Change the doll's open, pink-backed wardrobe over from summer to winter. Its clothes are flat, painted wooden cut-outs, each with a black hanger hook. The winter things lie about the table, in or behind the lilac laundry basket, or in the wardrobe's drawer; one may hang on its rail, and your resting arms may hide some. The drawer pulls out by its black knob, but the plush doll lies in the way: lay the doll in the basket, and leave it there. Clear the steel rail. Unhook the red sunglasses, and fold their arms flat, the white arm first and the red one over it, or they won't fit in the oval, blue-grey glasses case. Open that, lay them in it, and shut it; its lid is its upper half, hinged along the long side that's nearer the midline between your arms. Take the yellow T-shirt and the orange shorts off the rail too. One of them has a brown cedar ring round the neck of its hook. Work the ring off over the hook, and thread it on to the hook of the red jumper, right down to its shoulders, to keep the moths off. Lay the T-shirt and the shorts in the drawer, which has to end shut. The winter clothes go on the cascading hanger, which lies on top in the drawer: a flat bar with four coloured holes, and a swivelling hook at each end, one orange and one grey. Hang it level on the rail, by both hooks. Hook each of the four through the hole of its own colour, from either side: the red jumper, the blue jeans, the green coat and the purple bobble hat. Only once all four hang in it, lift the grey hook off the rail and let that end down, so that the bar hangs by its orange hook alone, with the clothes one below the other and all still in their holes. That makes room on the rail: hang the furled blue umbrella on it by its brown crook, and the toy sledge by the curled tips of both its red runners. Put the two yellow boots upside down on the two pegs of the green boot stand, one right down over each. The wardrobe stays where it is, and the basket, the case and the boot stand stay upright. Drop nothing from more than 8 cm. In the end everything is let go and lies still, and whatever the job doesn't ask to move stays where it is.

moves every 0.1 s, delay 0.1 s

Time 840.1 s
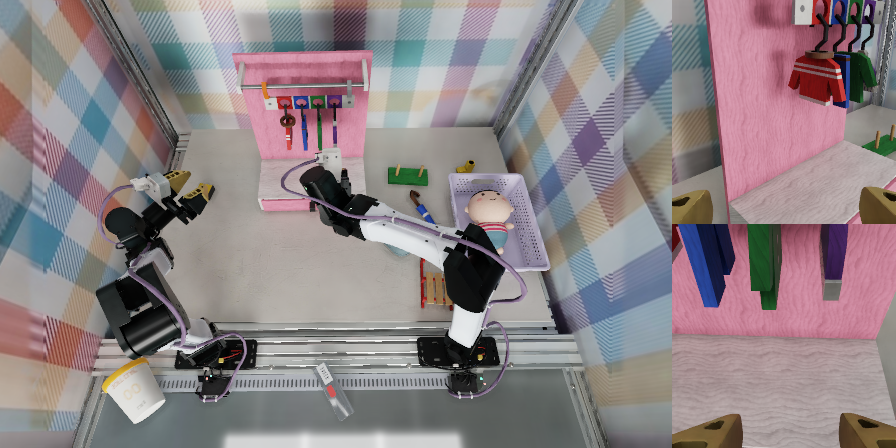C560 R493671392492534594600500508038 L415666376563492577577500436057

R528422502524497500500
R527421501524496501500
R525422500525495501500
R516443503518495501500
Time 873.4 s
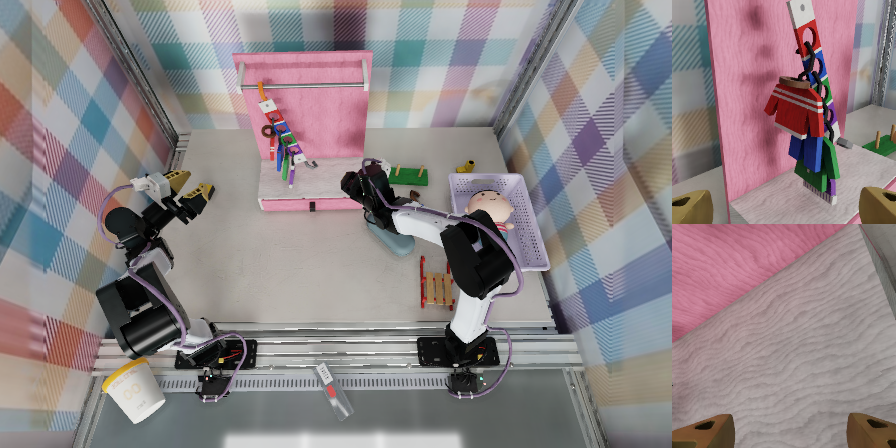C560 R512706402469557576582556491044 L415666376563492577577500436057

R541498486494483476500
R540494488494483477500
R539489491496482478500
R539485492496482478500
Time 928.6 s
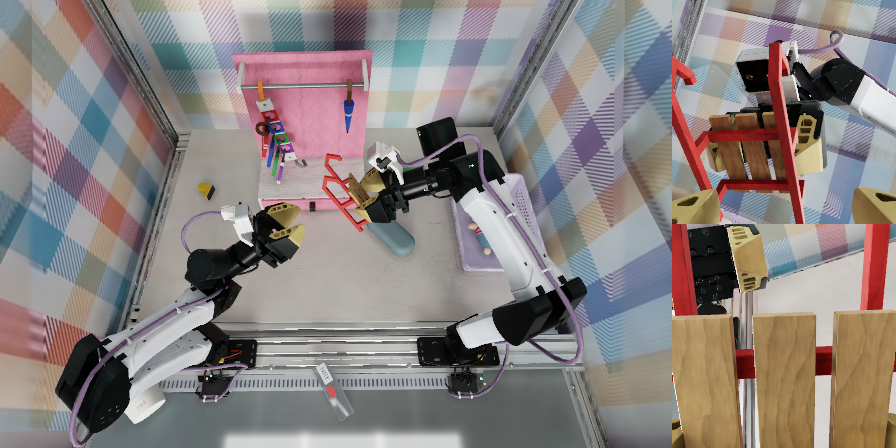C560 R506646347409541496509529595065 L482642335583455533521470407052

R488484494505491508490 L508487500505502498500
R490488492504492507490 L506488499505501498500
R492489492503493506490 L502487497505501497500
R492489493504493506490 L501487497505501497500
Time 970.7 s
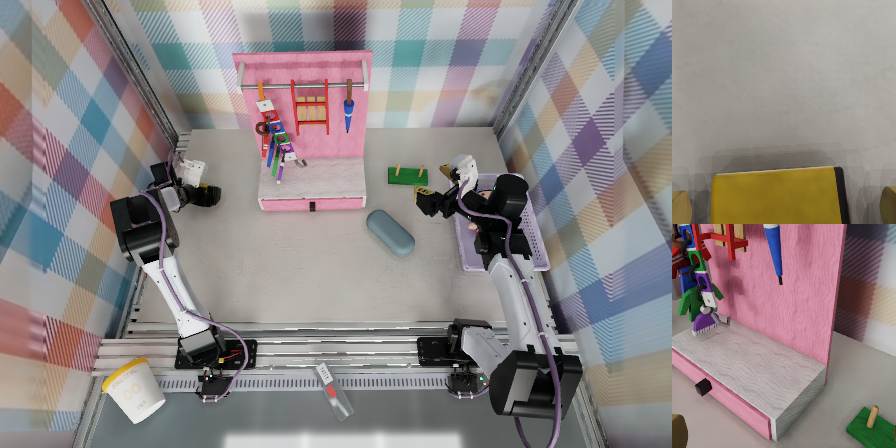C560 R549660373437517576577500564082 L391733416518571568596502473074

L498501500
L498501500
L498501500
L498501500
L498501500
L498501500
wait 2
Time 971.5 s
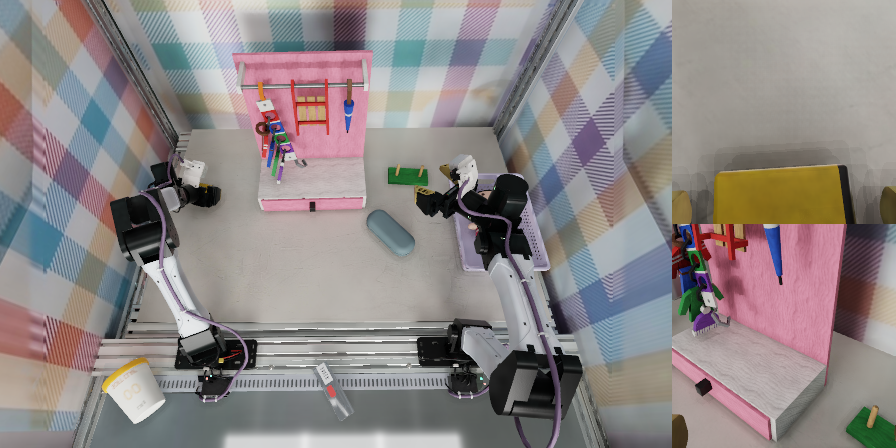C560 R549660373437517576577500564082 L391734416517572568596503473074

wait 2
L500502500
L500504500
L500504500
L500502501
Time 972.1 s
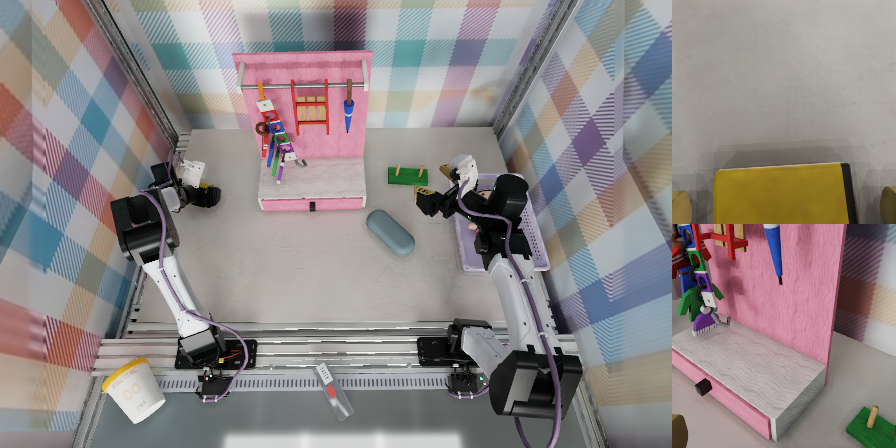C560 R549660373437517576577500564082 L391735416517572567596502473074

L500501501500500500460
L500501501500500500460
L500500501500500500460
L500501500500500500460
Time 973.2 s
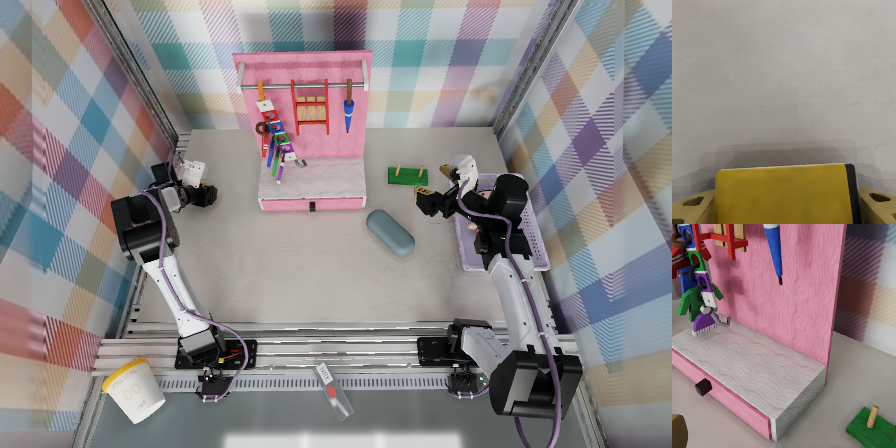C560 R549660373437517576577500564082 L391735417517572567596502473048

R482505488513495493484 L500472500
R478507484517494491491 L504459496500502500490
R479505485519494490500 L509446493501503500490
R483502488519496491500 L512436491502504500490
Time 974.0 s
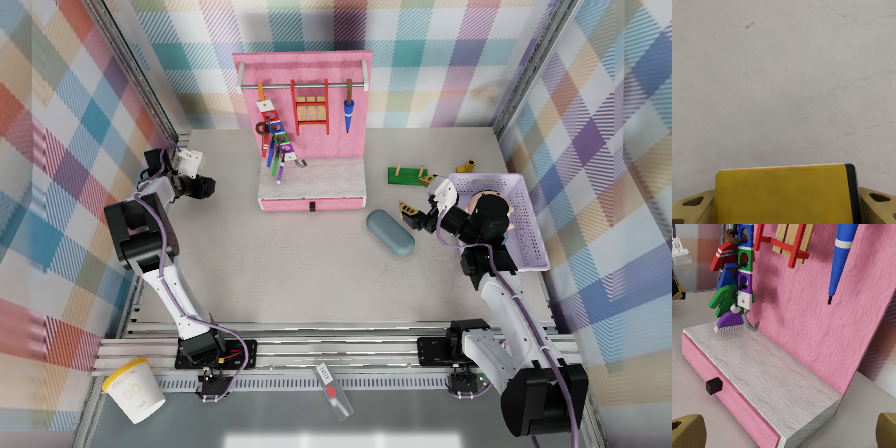C560 R537663365429508570566475571067 L395719413520574564595501469048

R490503494514499493500 L536478471498513497490
R489503493515499493500 L537481467497513496490
R486505490516497492500 L543478462496515496490
R490504493513499494500 L536477469498513496490
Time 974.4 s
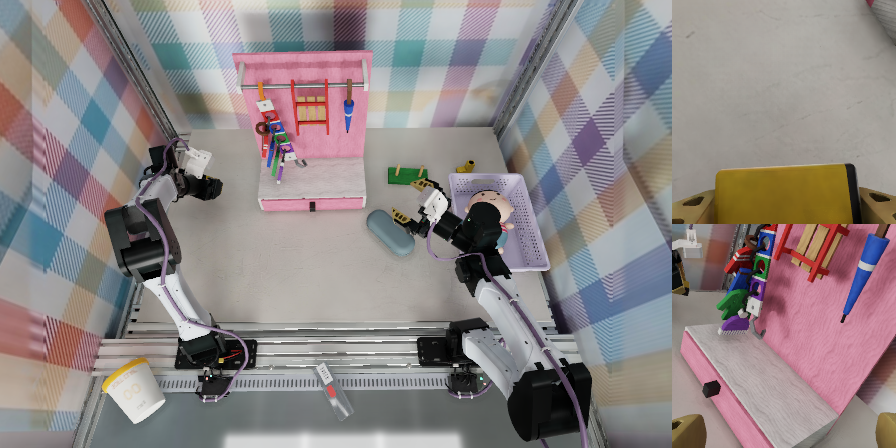C560 R532665362425505567560461570067 L406715407528577557591499458048

R491502493513499494500 L536475469499513496490
R489503493514499493500 L537477466498513496490
R486505490515497492500 L542477461497515496490
R490505493513498494500 L536479467498513496490
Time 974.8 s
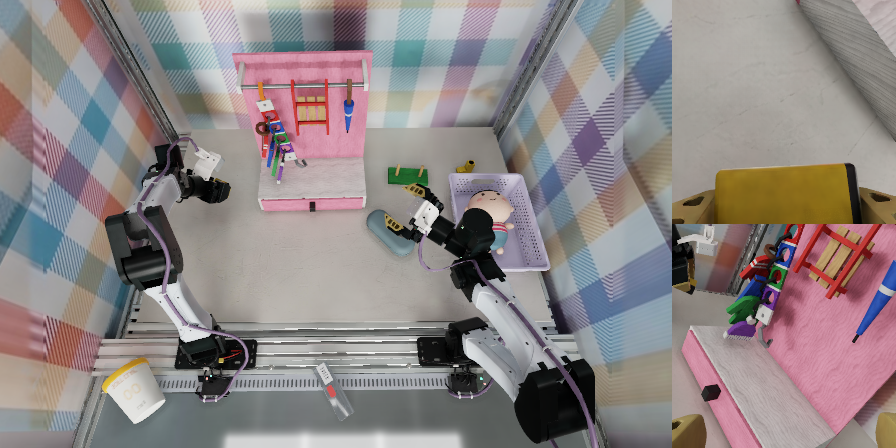C560 R527665359422502563554450568067 L415710401535578552586497448048

R491505494513499494500 L536478467498513496490
R490505493514499493500 L537480464497513495490
R486507491515498492500 L542479460496515495490
R490507494511499493500 L535481465497512495490
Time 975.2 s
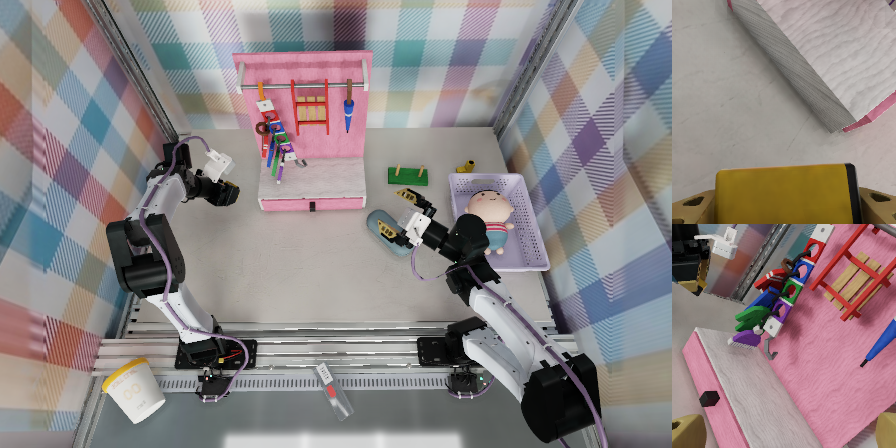C560 R523666356420499560548440564067 L422706396540579547580495441048

R491507495512499493500 L534480464497512495490
R489508495512499493500 L535480462496512495490
R486511493513498492500 L540478458496514495490
R490511495510499494500 L534480464497512495490
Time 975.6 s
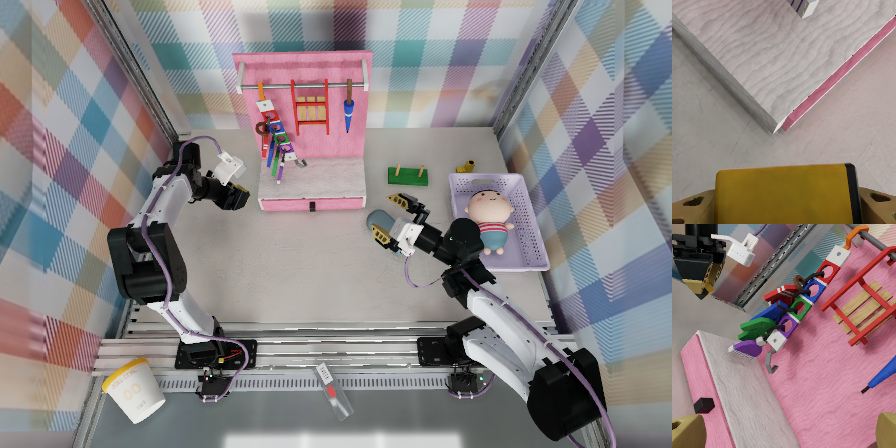C560 R518667353417498555540429558067 L433702388546580538572491431048

R491511495511499494500 L533479463497512495490
R490510495513498494500 L533479462496512495490
R486512492514497493500 L538477459496514495490
R490510495511498494500 L532477465497512495490
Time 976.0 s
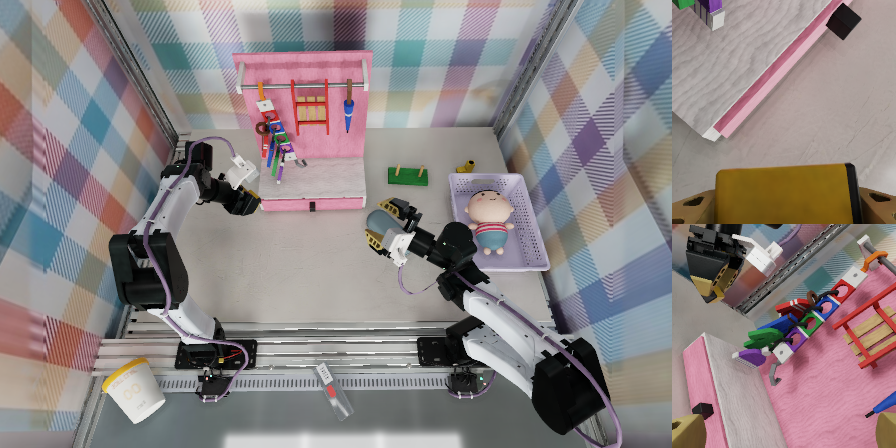C560 R514669350414497551533421551067 L443699381551581529564487425048

R491509494512498494500 L531474466498511495490
R490510494513498494500 L531472466498511495490
R487513492514496494500 L537468463498513494490
R491512494511498495500 L530470469499511494490
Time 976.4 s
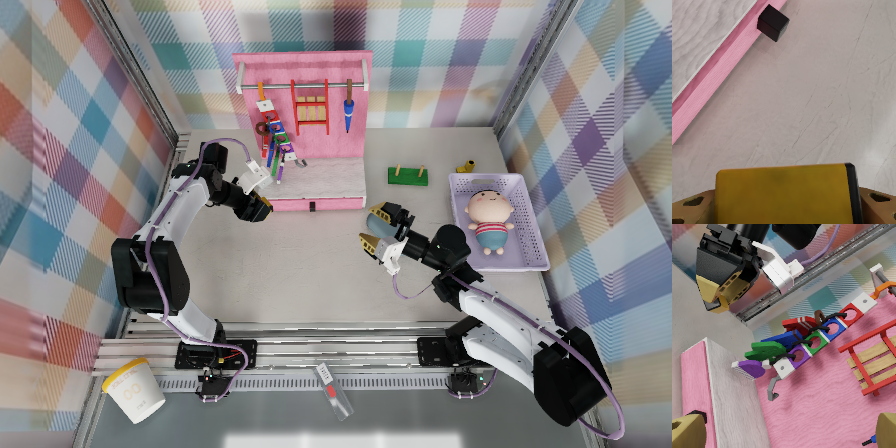C560 R511670348412496547527414544067 L451697375554581521557483419048

R491510494512498495500 L528470468499511494490
R488508492513496495500 L529471466498511494490
R484512491514495494500 L534469462497512494490
R489512494511497495500 L529471466498510494490
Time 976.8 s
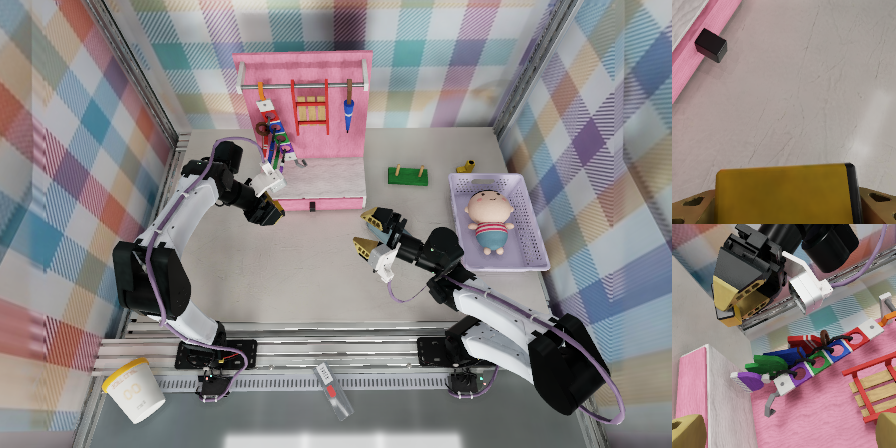C560 R506673346409496541519408535067 L462692368558581512546480413048

R483509497508495496500 L527470466497510494490
R476506500505494496500 L528471465496510494490
R470505501504493496500 L531470463496511494490
R475495502505494498500 L526474466495509494490
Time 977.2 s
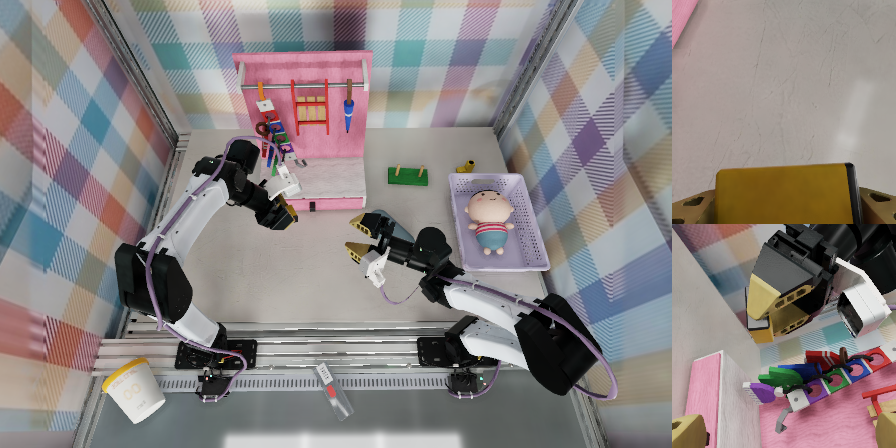C560 R501678345407500536512406533067 L469688362559580506536479409048

R486490502505497501500 L521477468494506494490
R494491501504499501500 L517479472494505495490
R497493500503500501500 L516480473494505495490
R497494500503500501500 L515480475495505495490
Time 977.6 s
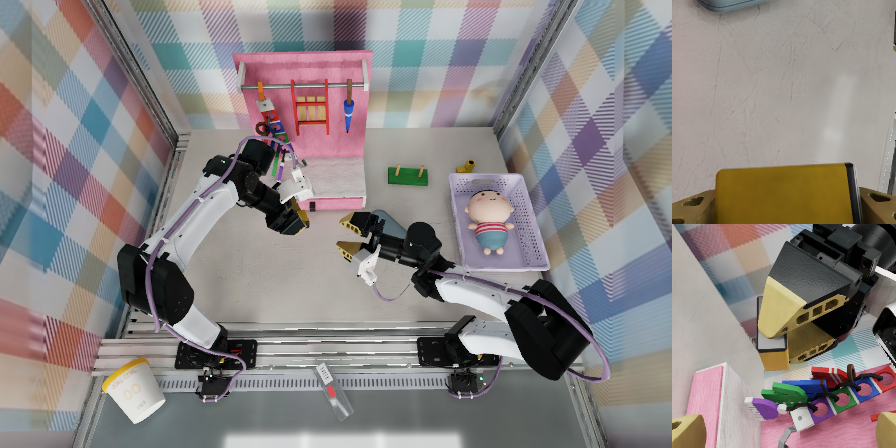C560 R497678346406501533510406531067 L477684356561579499528477407048

R497494500 L512483477494503495490
R497494500 L509486479494502496490
R497494500 L508487480494502496490
R497494500 L508487482494502496490
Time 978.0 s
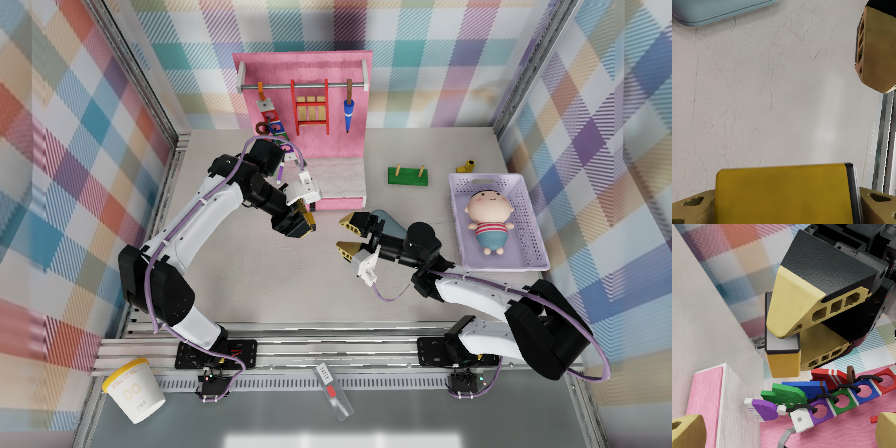C560 R496678345405501532510405531067 L481682353562579495523476406048

R498494501 L508487482495502496490
R499496502 L508487482494503496490
R499498502 L506490484494502497490
L504491486494501497490
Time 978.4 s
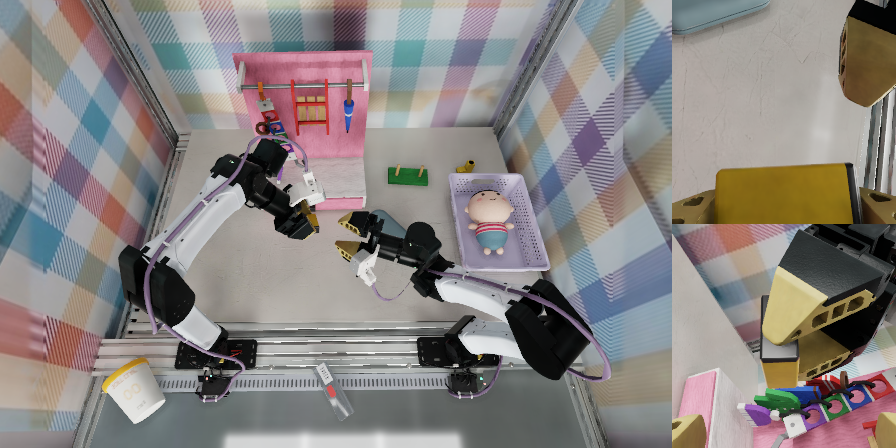C560 R496676345405499532511405529067 L483680351562578494521476405048

L502493487494500497490
L501494488494500497490
L501494488495500497490
L501494488495500497490
L501494488495500497490
L501494488495500497490
L501494488495500497490
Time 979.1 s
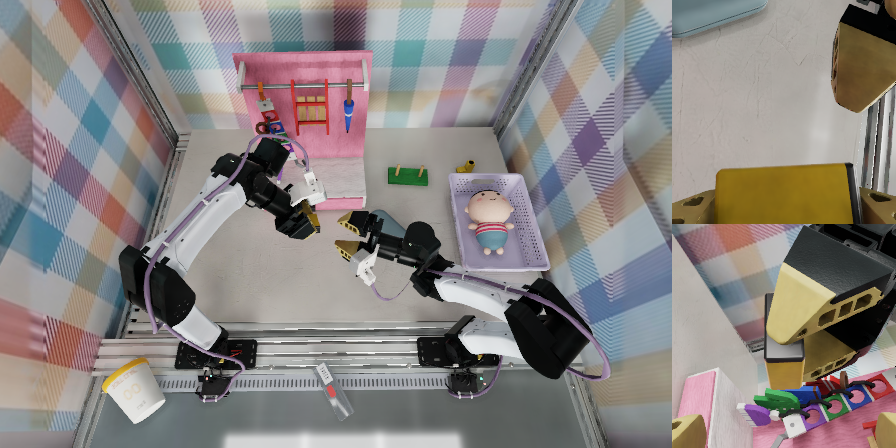C560 R496676346405499532511405529067 L483680351562578493521475405048

L501495489495500498490
L500495491497501498490
L499496493
L499496495
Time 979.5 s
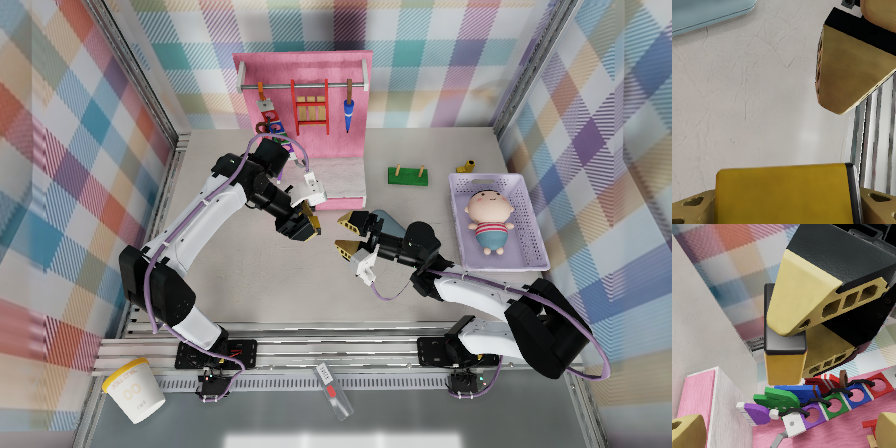C560 R496676346405499533511405529067 L484679349563577490520471406048

L499497496
L499497496
L499497497
L499497497
L499497497
L499497497
L499497497
L499497497
L499497497
L499497497
L499497498
L499498498
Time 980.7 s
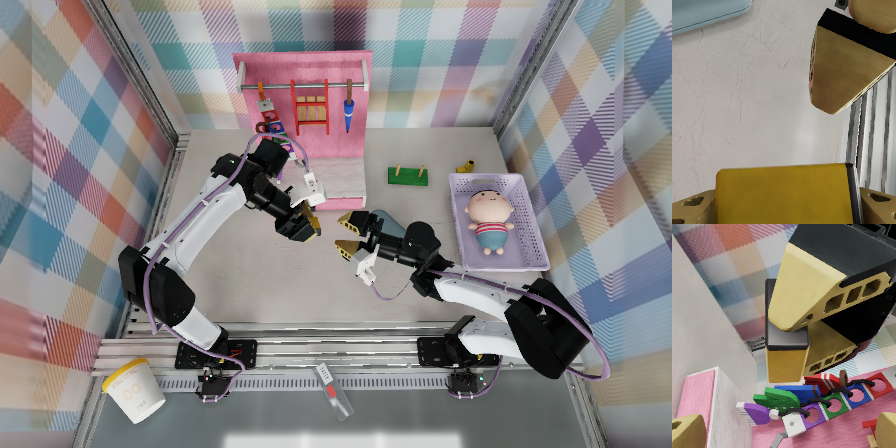C560 R496676346405499533511405529067 L484678348564576489520470407048

hold
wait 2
R489501505499498499500
R479501509498497499500
R477500510498497499500
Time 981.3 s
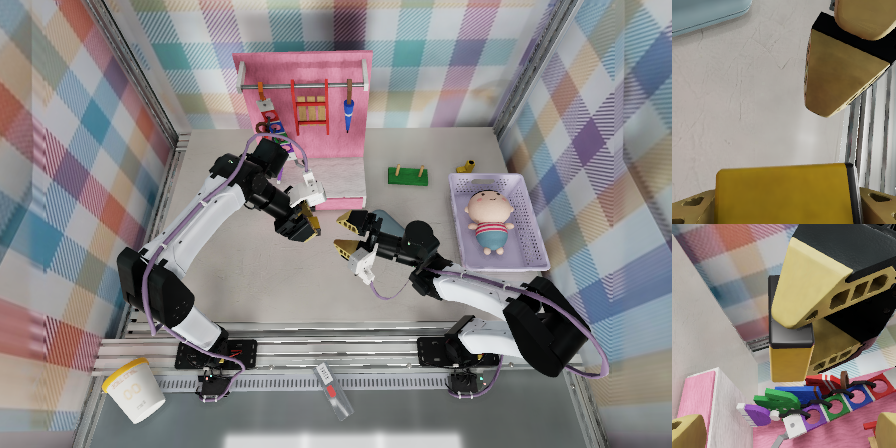C560 R493676347405500531509405530067 L484678348564576490520471406048

R480500508499497499500
R484499506
R487499506499498500500
R489501504
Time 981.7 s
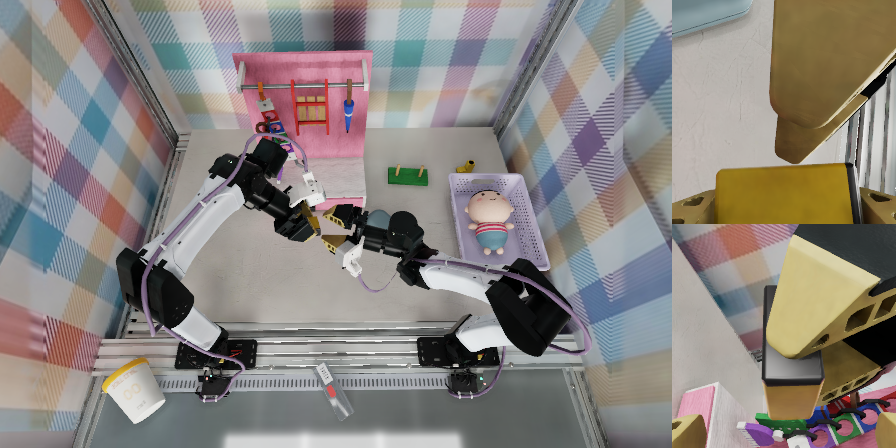C560 R486676350404501528508405531067 L484678348564576490520471406048

R491501503499498500500 L500502500
R491501501
R491500501
R491500501500498500500
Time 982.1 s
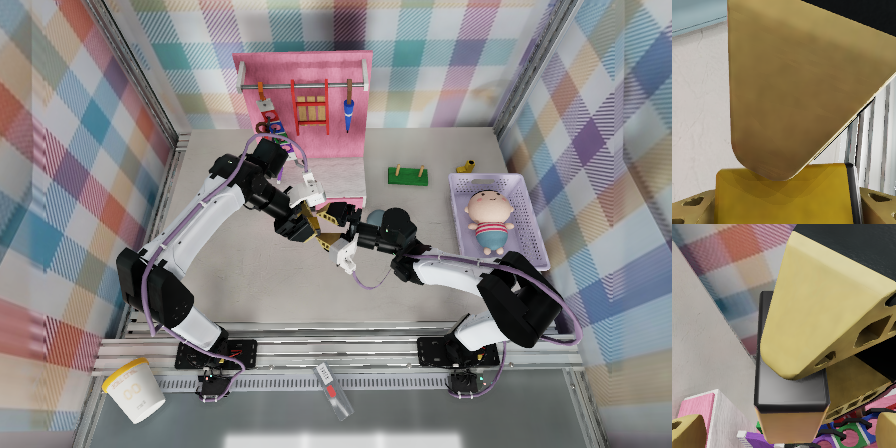C560 R483676351404502527507405532067 L484678348564576490520471406048

R491500501
R494501502
R497501501
R499501501
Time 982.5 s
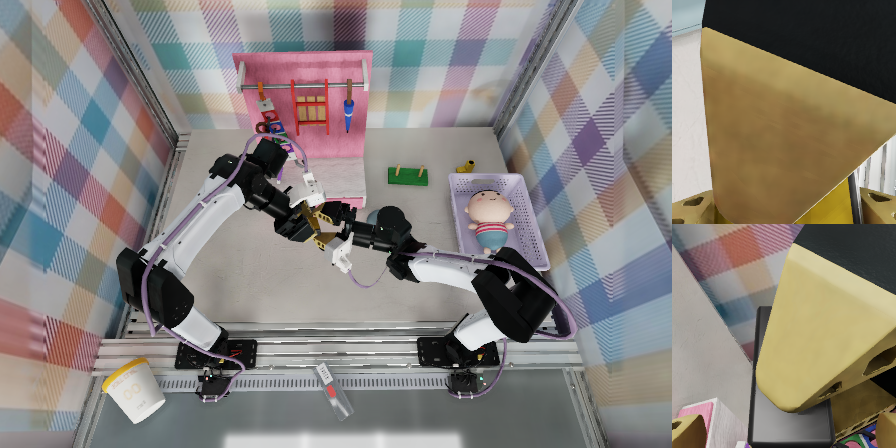C560 R481676351403502525507405532067 L484678348564576490520471406048

hold
hold
R499501500499500499460
R500501500499500500460
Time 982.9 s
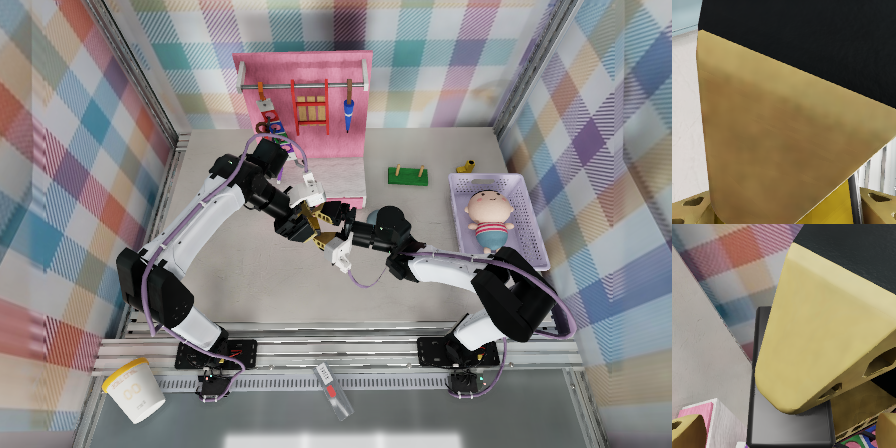C560 R481676351403502525507405532048 L484678348564576490520471406048

R500501500499500499460
R500503500499500499473
R500502500499500499479
R500502500499500499479
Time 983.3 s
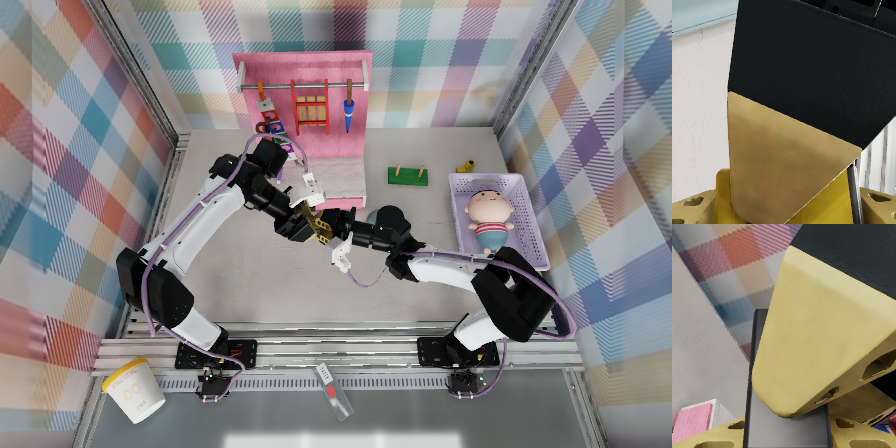C560 R481676351403502525507405532022 L484678348564576490520471406048

R500502500499500499479
hold
R500502500
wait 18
L499500501500499500518
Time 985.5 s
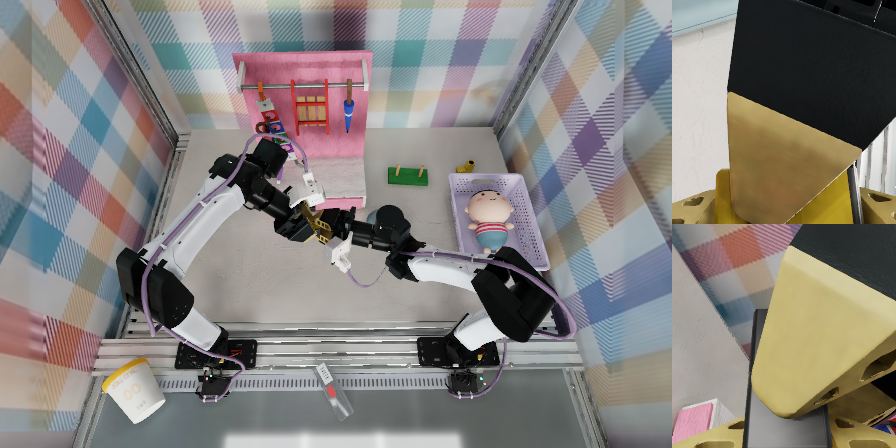C560 R481676351403502525506405532022 L483678348564576490520471406048

L498500503500499500518
L498500503500499500516
R500496499 L498500503
R500493499503499503490 L498500503
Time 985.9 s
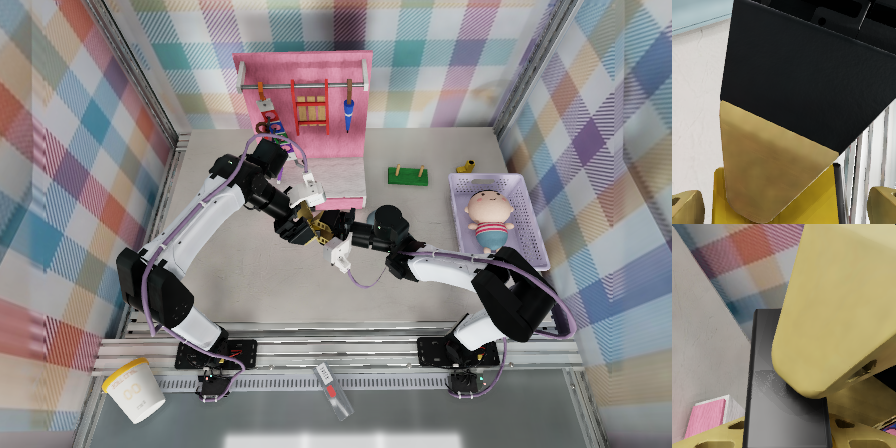C560 R481678351403506525504406535022 L483678348564576490520471406064

R500493500503499503490 L498500503
R502493499503499503490 L489488504504496498500
R504493499503500503490 L480477506508492497500
R504493499503500503490 L480477505508493497500
R512496505500502504490 L472472505512488495500
R520498511496504505490 L466474506514485494500
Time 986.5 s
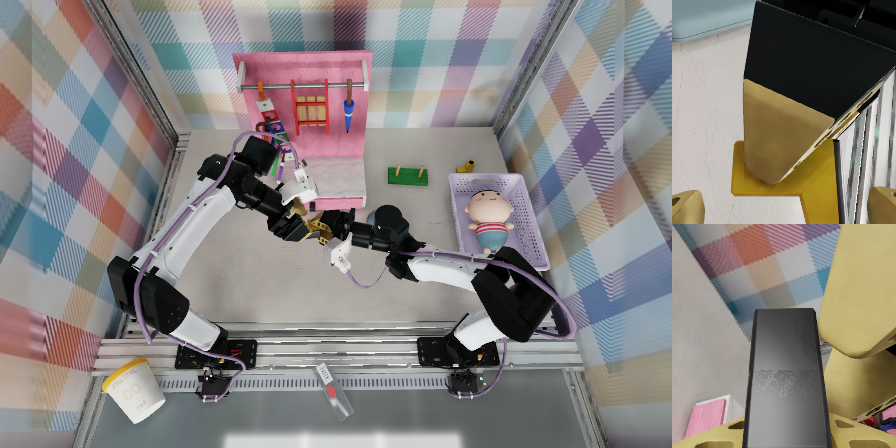C560 R481678351403506525504406535022 L480674349566575496524474406064

R519498510496504505490 L472481506511487495500
R526501515493506507490 L475484511512486495500
R529500518491507509490 L477489514512485495500
R531500519490508509490 L475494514510484495500
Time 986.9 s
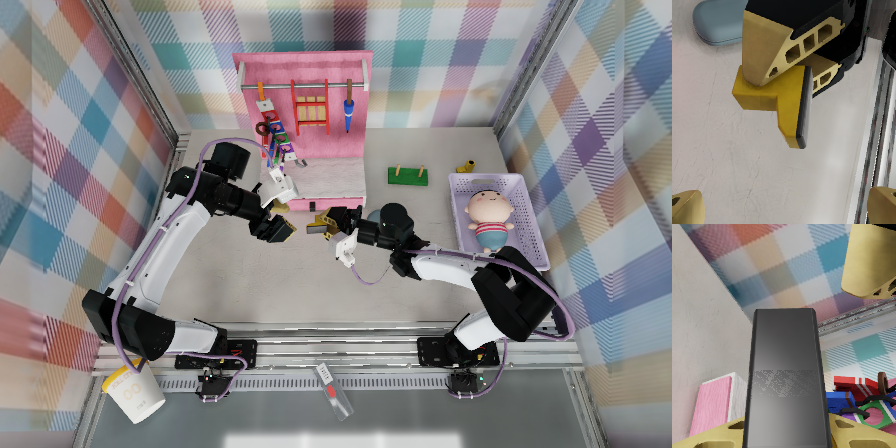C560 R486681356405507532507409541022 L471670348569572510533482407064

R532500521489508510490 L473490515513482494500
R532502521488508510490 L473487516515482493500
R530503519489507510490 L474487516514483494500
R531506520488507510490 L474486517514482493500
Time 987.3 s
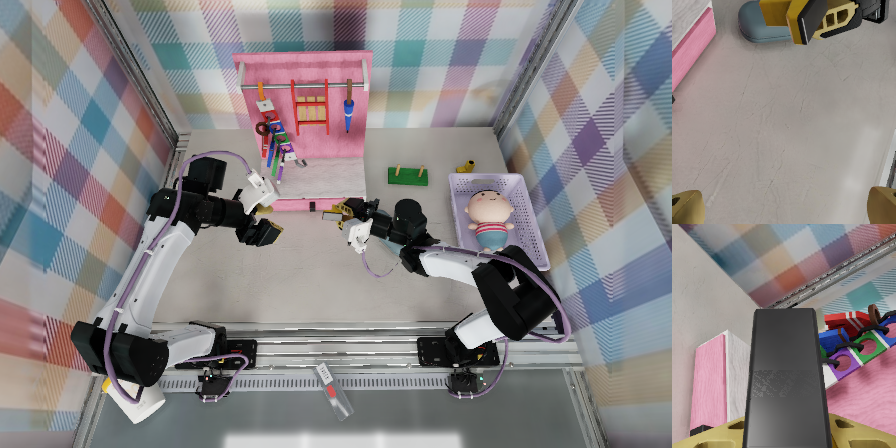C560 R497682367411506545520416551022 L461671350568567529548488413064

R531509520486507510490 L473486517515482493500
R529511519487507509490 L474487516514483494500
R529511519486507509490 L473484516515483494500
R530512520486507509490 L472483517516483493500
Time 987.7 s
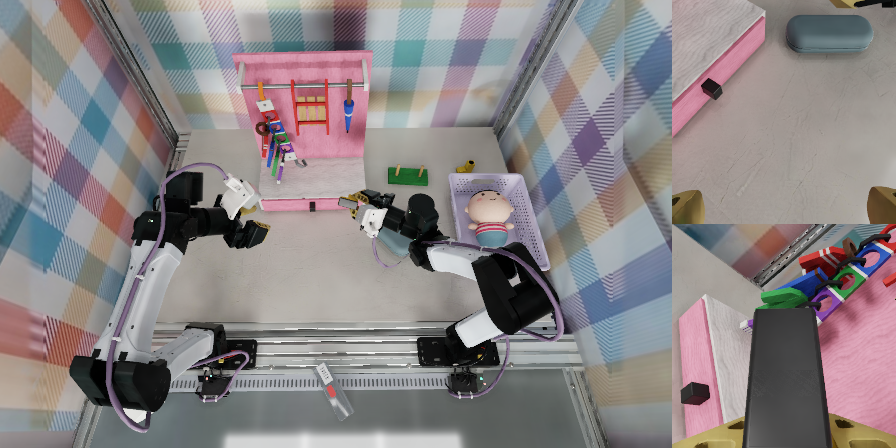C560 R507685375416507553531425559022 L453671352565561545561493421064

R528511519487506508490 L473485515515484494500
R529511521487507508490 L472484515515483494500
R529510522486507509490 L472482515516483494500
R526509522487507508490 L473483515516484494500
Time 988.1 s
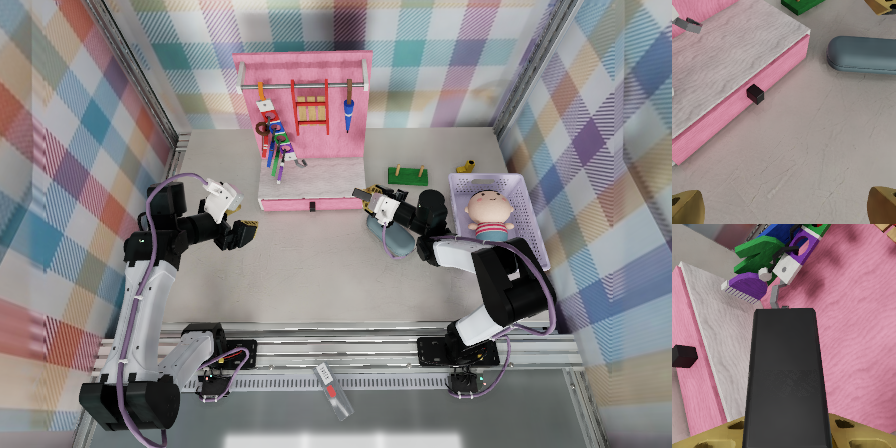C560 R516688382421510560541435564022 L446671353561554558571496430064

R528508525486507508490 L481483512513488496500
R528508526485508508490 L490482511510493497500
R527509524486507508490 L494482510508496498500
R528512525485508508490 L494485509507496499500
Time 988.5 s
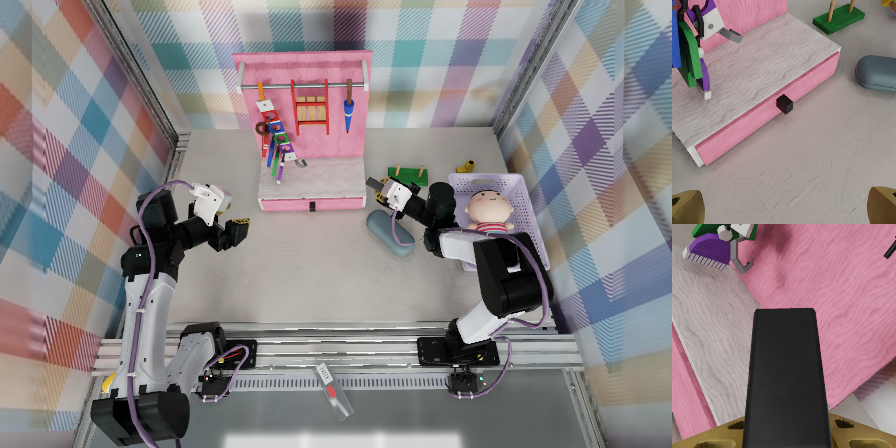C560 R526691391429515568553448567022 L442670355557548567577498436064

R529515525484508508490 L494486508507496499500
R527513524485507508490 L494487508506496499500
R529513525485508508490 L494487508506496499500
R530514525484508509490 L494488507506496499500
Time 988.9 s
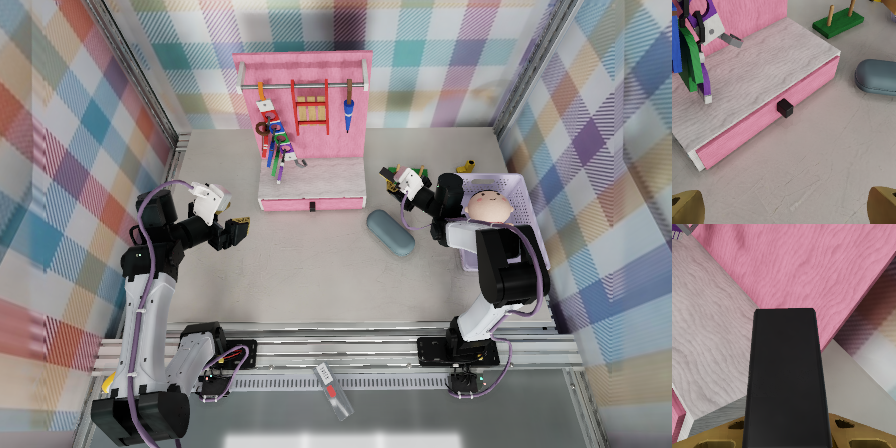C560 R536694400435521573563460567022 L442670355557547567577498436064

R528514523485508508490 L494488507506496499500
R529515524484508508490 L494488507506496500500
R528515524484508508490 L494488507506496500500
R527515523485508508490 L493488507506496500500
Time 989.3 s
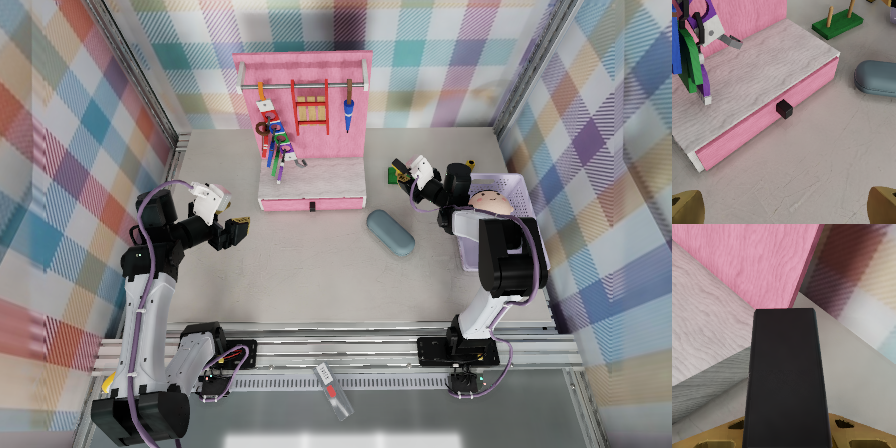C560 R544697407441527576571472565022 L442669355557547567577498436064

R520513515488506506490 L493488507506496500500
R517513512490505506490 L494488507506496500500
R516512511491505505490 L494488507506496500500
R517511513492505505490 L494488507506496500500
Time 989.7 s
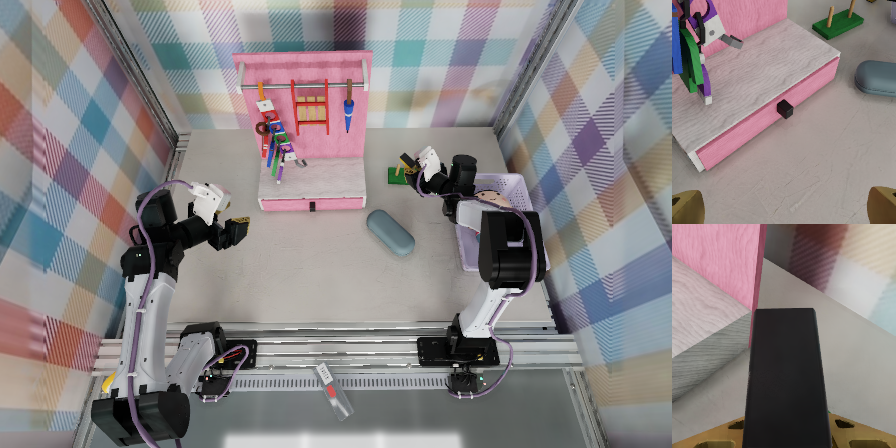C560 R550700413445533576576483562022 L442669355557547567577498436064

R517510512493505504490 L494488507506496500500
R515509511494504504490 L494488507506496500500
R513508510495504503490 L494488507506496500500
R513508509496504503490 L494490506505496500500
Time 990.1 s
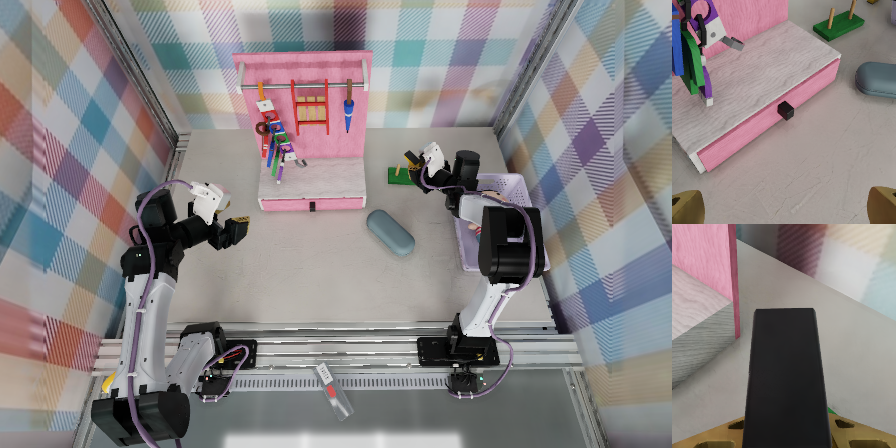C560 R553701416447537576579488560022 L441669356557546568577499436064

R513508509496504503490 L495492504504497500500
R513507509496504503490 L496495503502498500500
R512507508497503503490 L497498502
R510506506498502502490 L498498502
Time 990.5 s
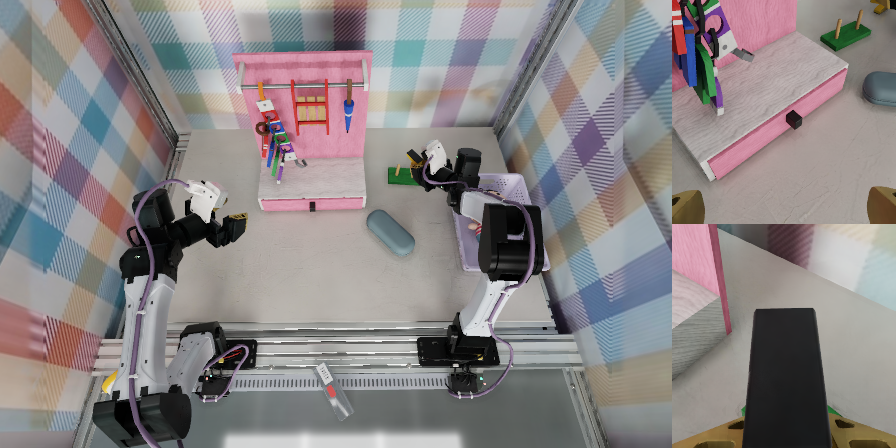C560 R555702417448539576580491559022 L441667356556544570578500438064

R508505505 L499498502
R506505504 L499498502
R506504505 L499498502
R506504504 L499499501
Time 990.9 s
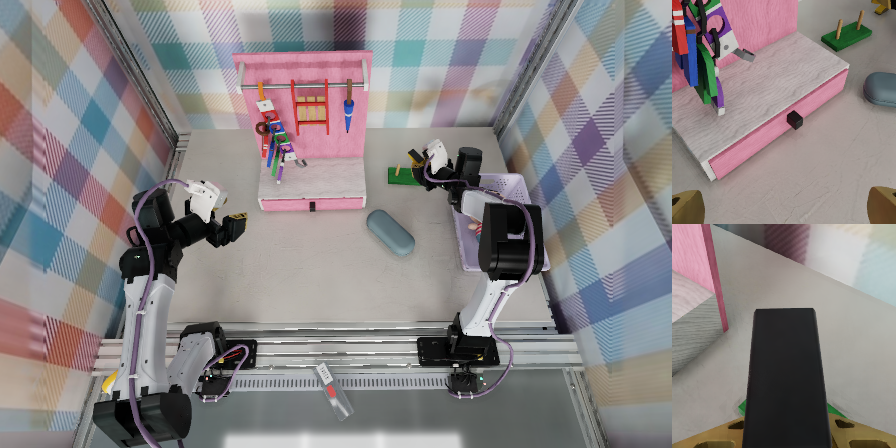C560 R555702417449540576581492558022 L441667356556544570578500438064

R506504505 L499498501
R506503505 L499499501
R506503505 L499499501
R506503504 L499499501
R506504504 L499499501
R506503504 L499499501
R506503504
R506503504
R506503504
R506503504
R505502504
R502499504
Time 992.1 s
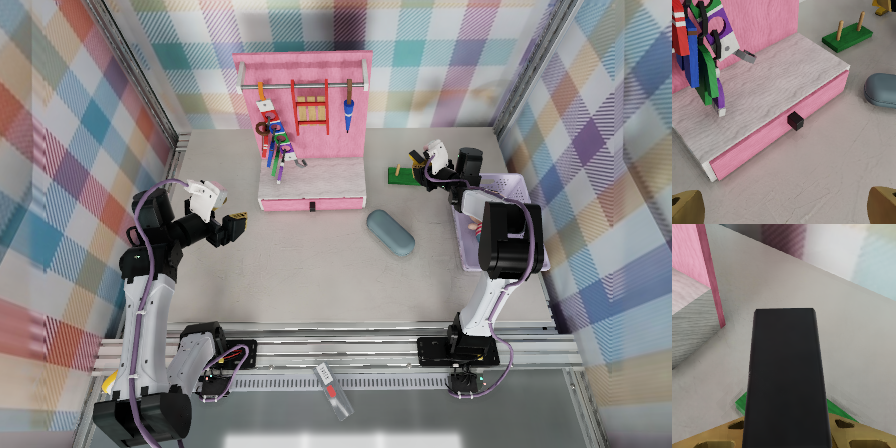C560 R557704417449541576581494558022 L440667356556543571578500438064

R500496503
R499494503503499501490
R499494502503499501490
R499494503503499501490
R499494503503499501490
R499494503503499501490
R499495502503499501490
R499495502503499501490
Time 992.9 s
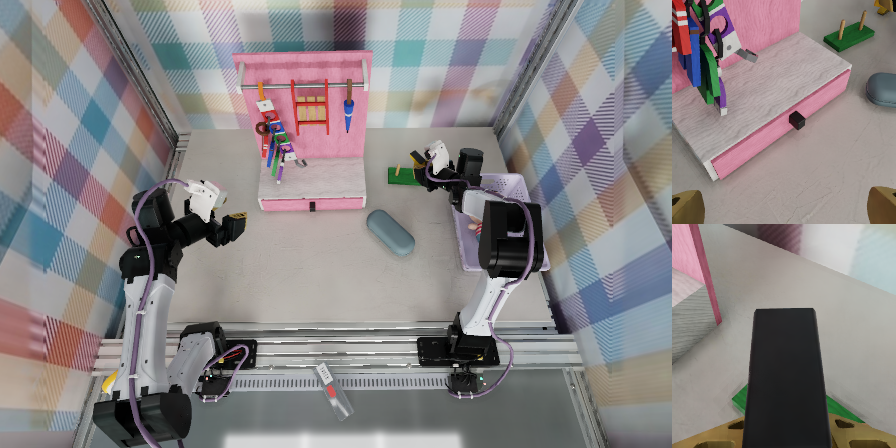C560 R557705418450541576582495557022 L440667357555544571579500438064

R490497512504497500490
R481499521504495500490
R474500528504494500490
R471500526504494500490
R474499518503494500490
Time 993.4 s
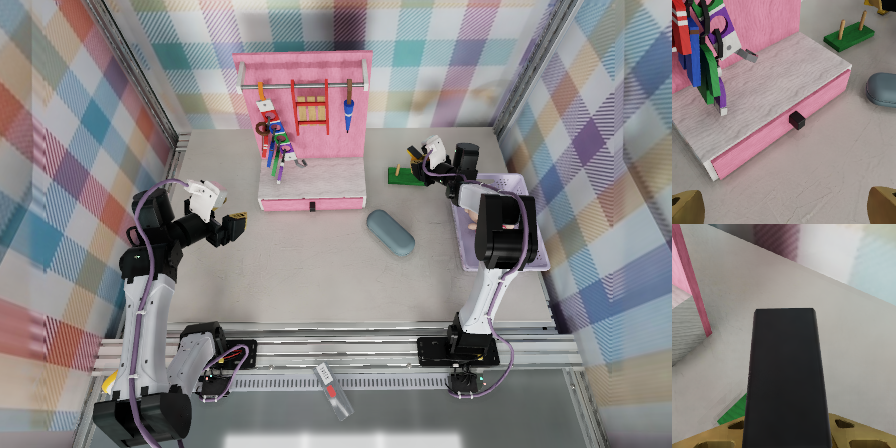C560 R555706424448540575581494559022 L440667357555544571579500438064

R480502513502496500490
R485505511501497500490
R486508510500497500490
R486508507500497500490
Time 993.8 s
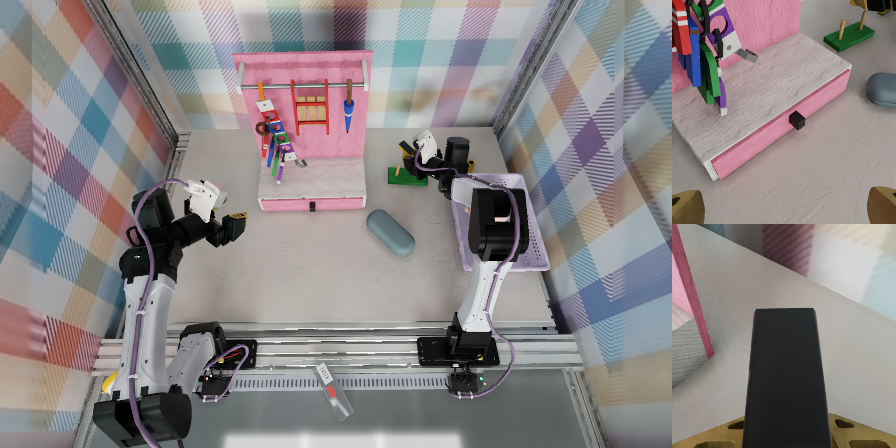C560 R550707430445539574578493562022 L440667357555544571579500438064

R488508503
R490508501499498500490
R492508501
R492509501499498500490
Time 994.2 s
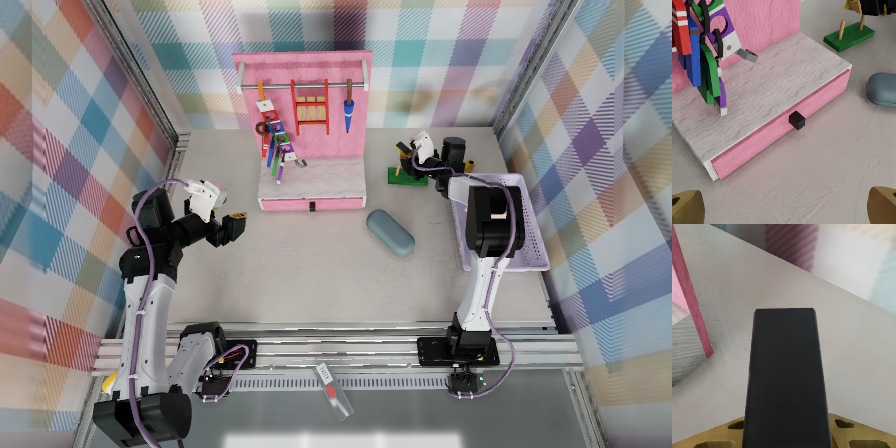C560 R549709431445540573578494562022 L440667357555544571579500438064

R492509500498498500490
R492507500
R492504499
R492503499
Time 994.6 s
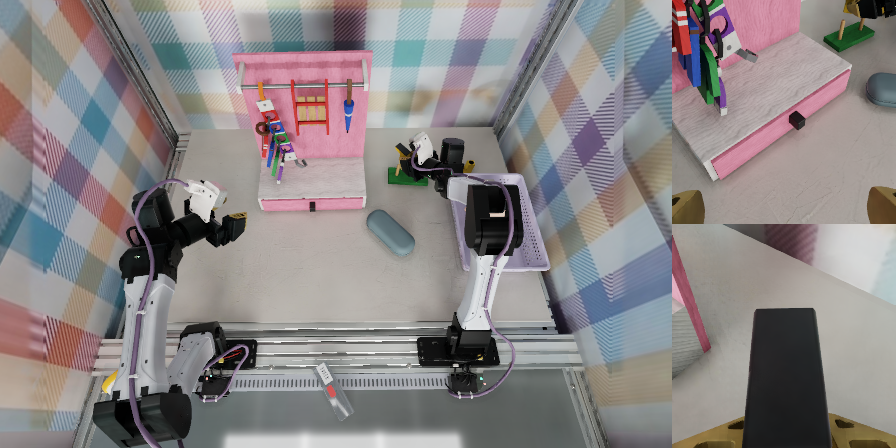C560 R549711431445541573578495562022 L440667357555544571579500438064

R492503498
R492503498
R492504498
R492504498
R492504498
R492504498
R492503498
R493503498
R495502499
R497501499
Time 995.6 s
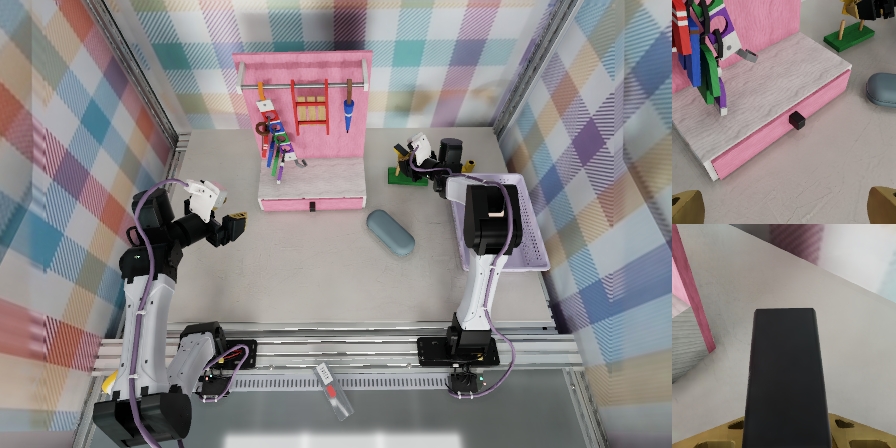C560 R547712431444541572577495563022 L440667357555543571579500438064

R498501499
R498501499
R498501499
R498501499
R498501499
R498501499
R498501499
R498501500
R498501500
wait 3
